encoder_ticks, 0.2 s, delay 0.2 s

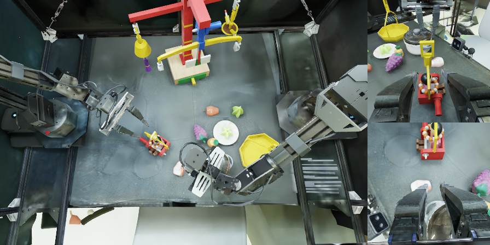R joints 38 20 12 -55 55 104, -175 -17 109, 38 60 -71, 84 -54 0, 17. L joints 14 -8 69 57 -57 -25, -70 133 144, -52 -82 -26, -84 53 0, 36. Camera -257 -3 828, 29 0 -96, -2 -100 0
2476,2273,2184,1423,2674,3229,17,2213,1961,2829,2698,1402,1765,36

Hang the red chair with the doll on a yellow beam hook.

2476,2273,2184,1423,2674,3229,17,2156,2032,2780,2644,1405,1790,36
